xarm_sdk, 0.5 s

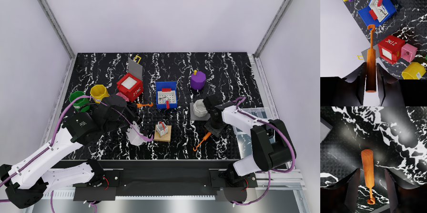R 212 -226 19, 14 -15 -98, -70 -71 1, 38. L 216 122 273, 53 -53 -66, -39 54 -74, 16. Camera -176 11 952, 51 1 -86, 0 -100 -1
right.set_servo_cartesian([212.0, -226.4, 19.3, 179.5, -12.1, -44.5])
right.set_gripper_position(378)
left.set_servo_cartesian([215.7, 121.7, 273.0, -131.7, 4.4, -139.2])
left.set_gripper_position(157)

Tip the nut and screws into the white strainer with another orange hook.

right.set_servo_cartesian([213.5, -225.8, 19.3, 179.9, -12.2, -44.6])
right.set_gripper_position(380)
left.set_servo_cartesian([292.1, 142.5, 300.6, -134.4, 4.7, -130.0])
left.set_gripper_position(0)
